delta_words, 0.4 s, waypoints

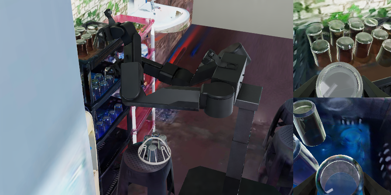R -226 1069 1853, -82 52 23, 28 1 96, 51. L -217 698 1576, -73 37 58, 62 1 78, 51. Camera 1137, 0 56 83, 100 0 0

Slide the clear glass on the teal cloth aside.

R left 28 up 1 away 16 tipaway 0 close 41 L left 59 down 32 away 42 tipnear 3 tipright 5 close 41
